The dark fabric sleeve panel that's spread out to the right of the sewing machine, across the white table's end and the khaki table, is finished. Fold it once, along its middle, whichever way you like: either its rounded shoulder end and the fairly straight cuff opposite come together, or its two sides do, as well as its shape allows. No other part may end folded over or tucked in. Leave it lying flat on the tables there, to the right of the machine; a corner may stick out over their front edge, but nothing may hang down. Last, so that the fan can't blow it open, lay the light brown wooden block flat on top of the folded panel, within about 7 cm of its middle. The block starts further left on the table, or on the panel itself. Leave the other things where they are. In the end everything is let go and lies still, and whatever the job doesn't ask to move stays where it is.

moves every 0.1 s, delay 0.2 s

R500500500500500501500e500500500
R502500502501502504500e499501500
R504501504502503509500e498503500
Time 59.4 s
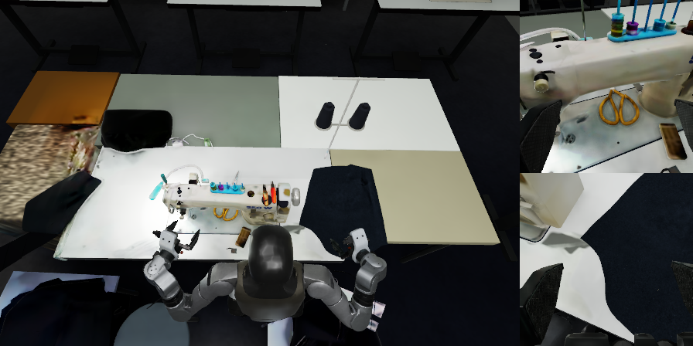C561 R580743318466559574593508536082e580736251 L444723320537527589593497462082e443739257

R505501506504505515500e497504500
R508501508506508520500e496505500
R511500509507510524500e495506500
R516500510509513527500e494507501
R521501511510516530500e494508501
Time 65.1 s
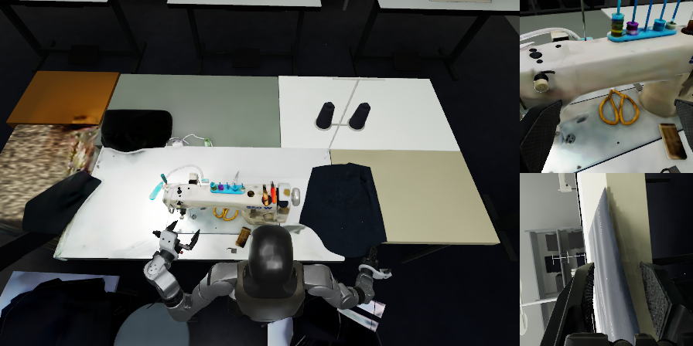C561 R627786317546519587489598484020e575748266 L444723320537527589593497462082e443739257

R496504503498498501491
R496504503499498501491
R496504502499499501491
R497504501
R498502501
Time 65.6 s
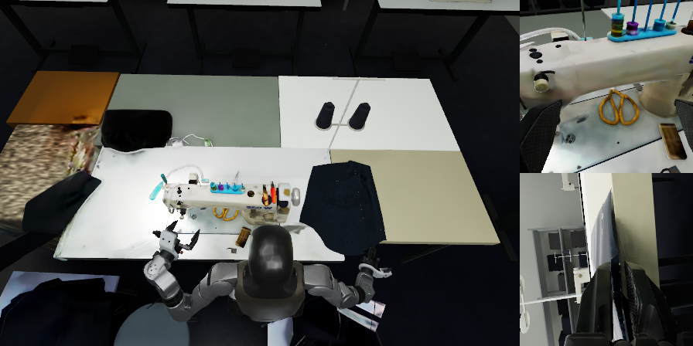C561 R627785318545518587490598485009e575748267 L444723320537527589593497462082e443739257

R499503500
R499502500
R499502500
hold
hold
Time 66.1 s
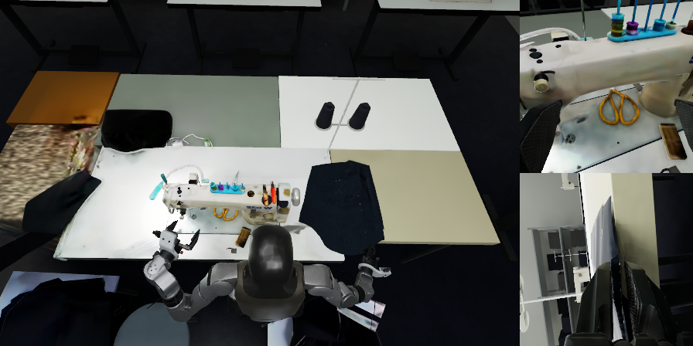C561 R627786319545518588490598485009e574749267 L444723320537527589593497462082e443739257

R499493498501500493491
R498484496503500485491
R498476495504500479491
R500469496506500476491
R501465498508499474491
R499466498508499474491
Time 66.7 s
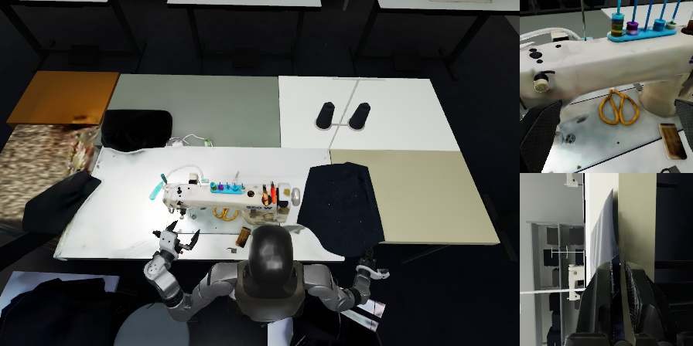C561 R625783316547511588507599484009e571750263 L444723320537527589593497462082e443739257

R497467497507499474491
R495467496507499474491
R493467497507498474491
R492468498507498474491
R490468499506497474491
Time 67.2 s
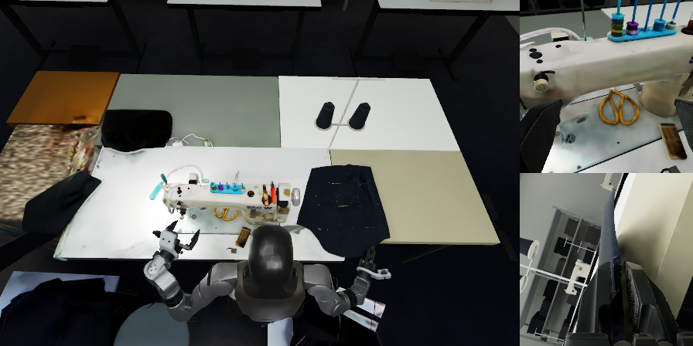C561 R623772315545489589540591491009e567752261 L444723320537527589593497462082e443739257

R489468499506497474491
R487469500505497474491
R486470500504498474491
R483471499503498474491
R482471499503498474491
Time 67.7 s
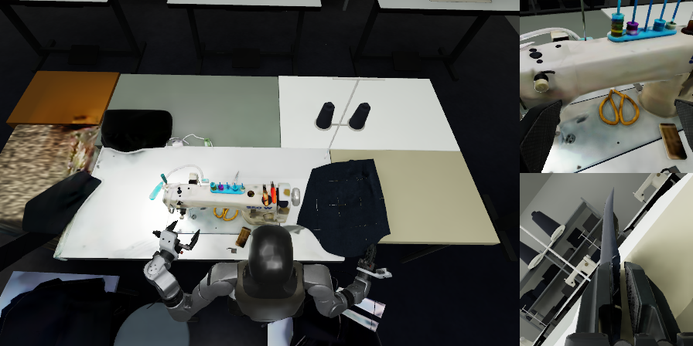C561 R618762315535472589568573496009e564752260 L444723320537527589593497462082e443739257

R487478500503498482491
R493485500502499489491
R497491499502499495491
R498492499502499497491
R499493499502499497491
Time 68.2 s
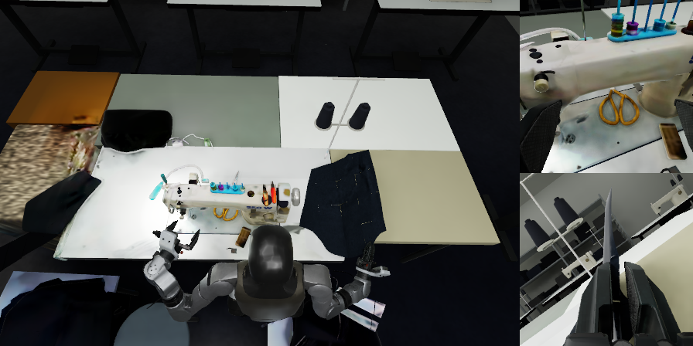C561 R614757315528465589581558497009e562753259 L444723320537527589593497462082e443739257

R499493499502499497491
R499495499
R500496499
R501497500
R500498500
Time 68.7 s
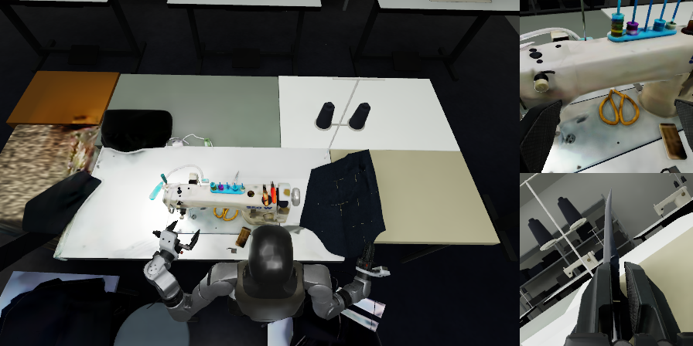C561 R613756315527464589583556498009e562753259 L444723320537527589593497462082e443739257

hold
hold
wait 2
R493495500500500493491
R486490500500500485491
R482489500500500480491
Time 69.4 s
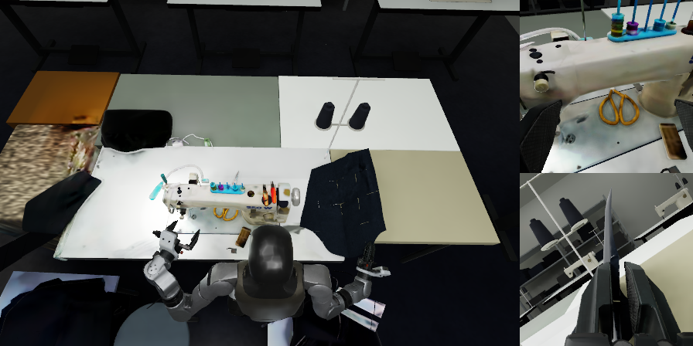C561 R613755315526463589583555499009e562753259 L444723320537527589593497462082e443739257

R483491501499500481491
R485494501499500484491
R484495501499500485491
R483496501499500484491
R485497501499499485491
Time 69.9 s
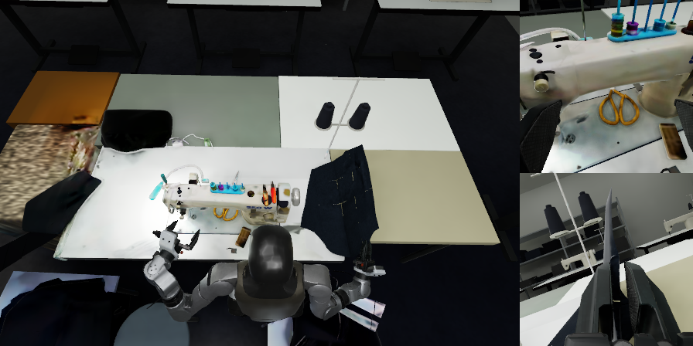C561 R607750315516458589595531498009e559754259 L444723320537527589593497462082e443739257

R484498501499499485491
R483499501498500484491
R485500500498500486491
R485500501497499485491
R484501501497499484491
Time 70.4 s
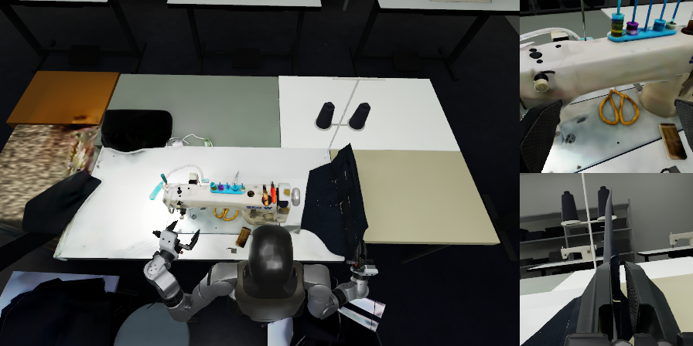C561 R600749315505457590600508498009e557754259 L444723320537527589593497462082e443739257

R485502501497500486491
R485503501497500485491
R484504501496499484491e501498494
R486504501496499486491e502497493
R485507501496499489491
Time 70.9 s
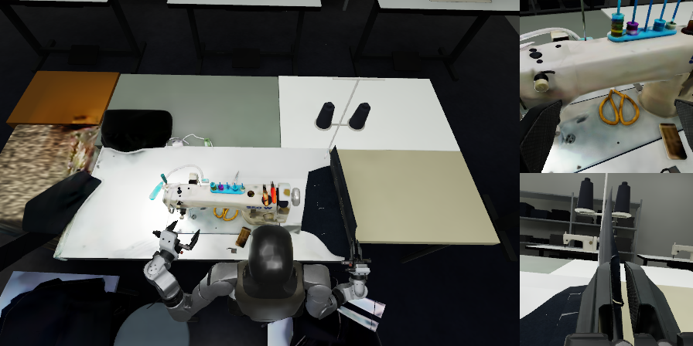C561 R594749315494461592599484499009e556754259 L444723320537527589593497462082e443739257

R485508502497499490491
R484510501496499488491
R486510501496499491491
R487511501496499492491
R487512500496499492491e502498495
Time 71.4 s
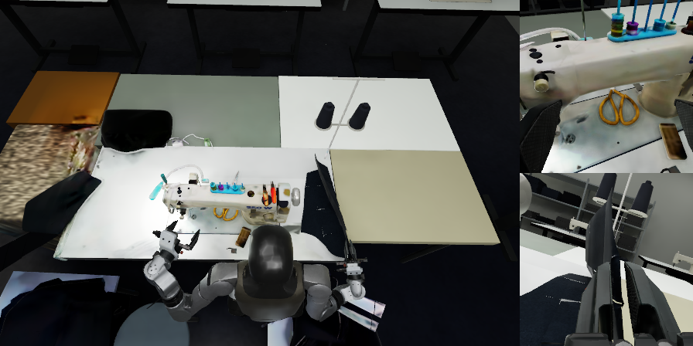C561 R587751316486468594594466502009e556754257 L444723320537527589593497462082e443739257

R487514500496499490491e503497495
R486515501496498490491
R487515501496499491491
R488516501496499492491
R488517500496499492491
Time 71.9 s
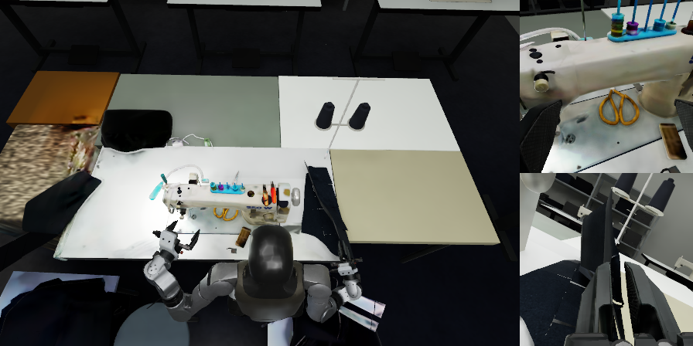C561 R582756316480475595588452506009e556754257 L444723320537527589593497462082e443739257

R489518500496499491491
R491515499496499493491e503499499
R491515499496499494491e505499499
R490517499496498494491
R491518500496499494491
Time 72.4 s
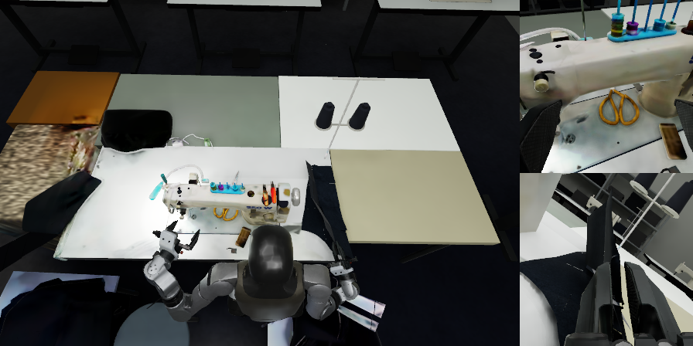C561 R578761316476483595580441510009e556754259 L444723320537527589593497462082e443739257

R492517499496499494491
R493515499496499494491
R494511499497499496491
R497507499498499499540
R498505499499500501540
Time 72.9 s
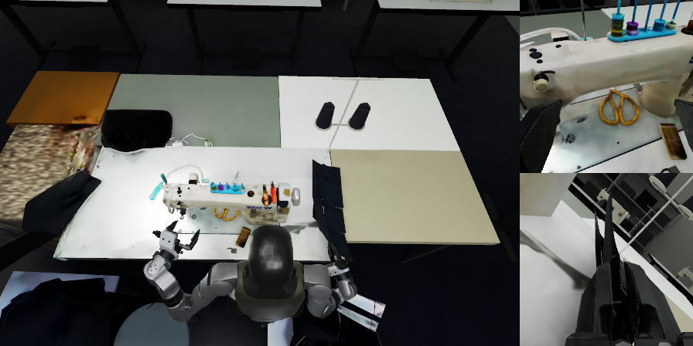C561 R575766316472489595573433514009e558755260 L444723320537527589593497462082e443739257

R499503500499500501540
R500502500500501502540
R499502500500501502531
R499502500500500502516
hold
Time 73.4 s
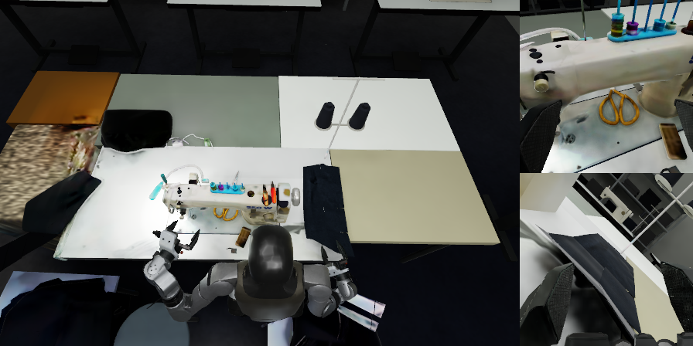C561 R574767316472491595572432515077e558755260 L444723320537527589593497462082e443739257

hold
hold
hold
R499503499494499495500
R498507497489497490500
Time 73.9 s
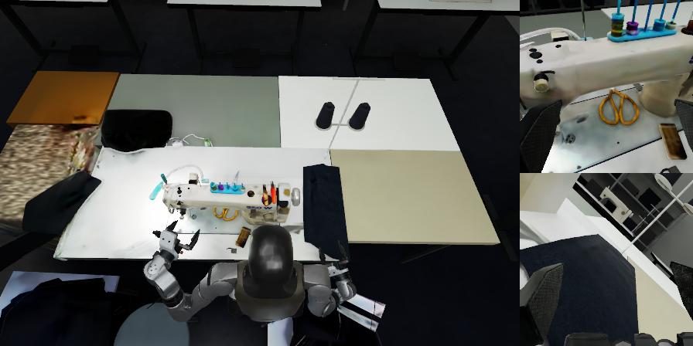C561 R574768316472490595573434515081e557755260 L444723320537527589593497462082e443739257

R498507497490497491500
R499506497490497490500
R498507497489497490500
R498507497489498490500
R499505496492498492500e500496490
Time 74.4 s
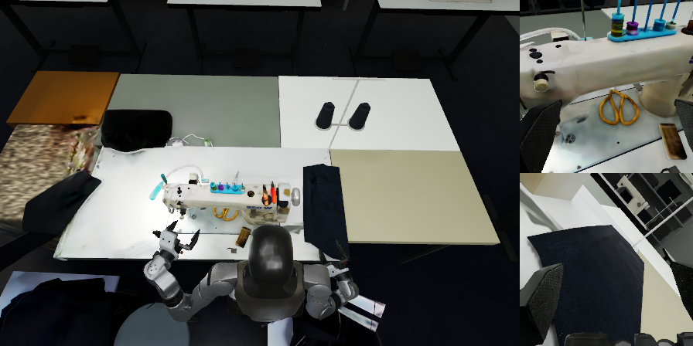C561 R573770315468507594564428527081e556754258 L444723320537527589593497462082e443739257

R499503495494498493500e502495489
R497502495495496493500
R496500497496496494500
R497500496496497494500
R498501495496497494500
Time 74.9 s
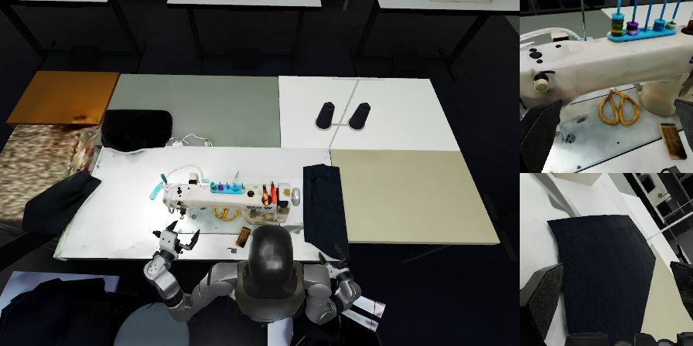C561 R572772313466519592555425536081e555753255 L444723320537527589593497462082e443739257

R498501495496497494500
R499502494495498494500
R499501494495498494500
R499501494496498494500
R498501494496498494500
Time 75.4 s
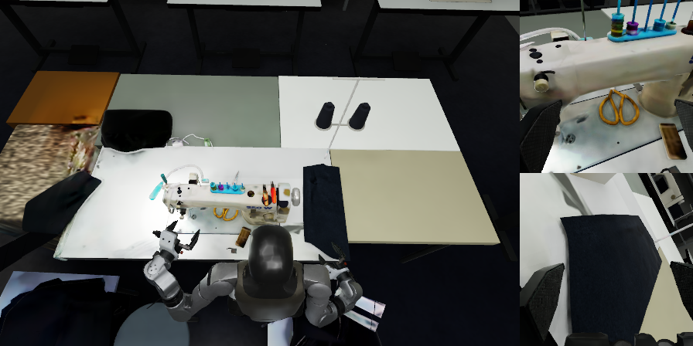C561 R571772311463527589547423543081e555752253 L444723320537527589593497462082e443739257

R498501494496498494500
R499501495496498495500
R500501497497499497500
R501501498
Re502497496
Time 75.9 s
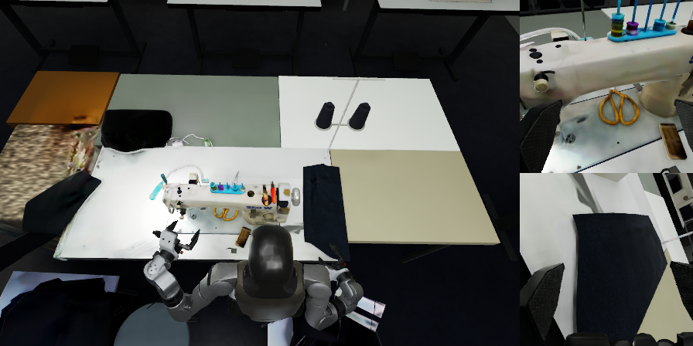C561 R570772310462533586541422548081e554751251 L444723320537527589593497462082e443739257

R501501498
hold
hold
hold
hold
